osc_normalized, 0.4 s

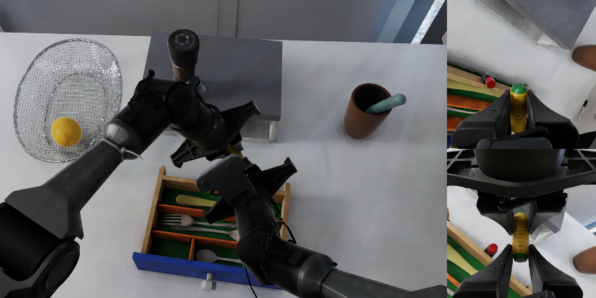R 367 -36 145, 85 11 -52, 39 -80 45, 20. L 406 -16 146, 17 -43 -89, 39 -80 46, 20. Camera 5 7 861, 49 -1 -87, 2 -100 3

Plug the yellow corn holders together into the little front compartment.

[0.041, 0.018, -0.001, 0.000, 0.000, 0.000, 1.00, -0.010, -0.011, 0.005, 0.009, -0.021, 0.012, 1.00]
